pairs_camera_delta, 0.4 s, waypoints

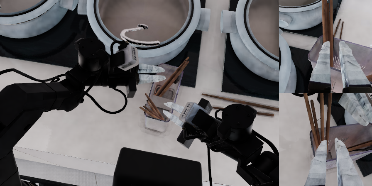R 68 39 709, -75 -40 53, 54 -83 13, 15. L 51 -47 740, 98 -2 18, 8 94 -34, 15. Camera 884, 0 -32 -95

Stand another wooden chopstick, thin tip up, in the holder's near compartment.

R: position x=+51 y=-2 z=+19 rotation rx=-8.0 ry=+13.2 rz=-7.4 grip=+9 | L: position x=-36 y=-10 z=-37 rotation rx=+0.7 ry=+5.0 rz=-2.2 grip=+1
